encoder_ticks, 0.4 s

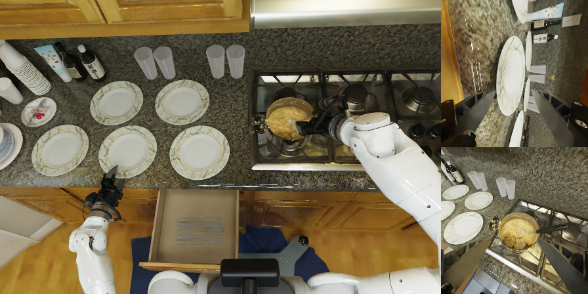R joints 78 -38 -64 -103 132 46 -5, 528 -216 310, 65 28 -70, 39 -92 0, 84. L joints 121 -51 -133 -103 -142 25 28, 468 502 50, 93 -4 -36, 36 -2 93, 68. Camera 0 6 1144, 46 7 -88, 0 -100 -8
2939,1615,1321,875,3546,2570,1991,84,3428,1468,540,881,429,2336,2372,68

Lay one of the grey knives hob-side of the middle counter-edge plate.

2939,1615,1321,875,3547,2570,1991,84,3525,1409,436,820,424,2431,2356,40
